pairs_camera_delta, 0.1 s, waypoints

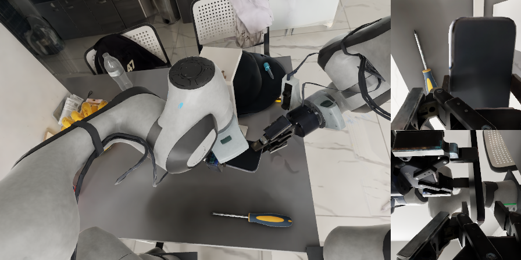R 159 50 650, -85 53 -2, 25 43 87, 40. L 81 55 665, 25 40 88, 31 -89 32, 78. Camera 868, -21 -51 -83

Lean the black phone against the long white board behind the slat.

R: position x=-14 y=+8 z=-2 rotation rx=+1.3 ry=-0.7 rz=-1.0 grip=-1 | L: position x=+0 y=+1 z=+0 rotation rx=+0.0 ry=+0.1 rz=+0.0 grip=-41
